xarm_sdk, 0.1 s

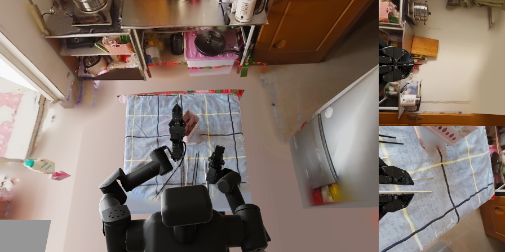R 400 -196 52, 61 -20 -77, -32 -95 0, 18. L 577 33 349, 98 -1 19, -2 -100 7, 3. Camera 38 -23 1377, 39 0 -92, -3 -100 -1
right.set_servo_cartesian([400.2, -195.7, 52.4, -179.8, -39.9, -18.8])
right.set_gripper_position(141)
left.set_servo_cartesian([577.4, 33.3, 349.1, 19.1, -78.3, 160.0])
left.set_gripper_position(27)

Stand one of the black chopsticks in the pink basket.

right.set_servo_cartesian([400.2, -195.7, 52.5, -179.7, -39.9, -18.8])
right.set_gripper_position(134)
left.set_servo_cartesian([580.4, 36.4, 339.5, 15.4, -72.9, 164.6])
left.set_gripper_position(0)
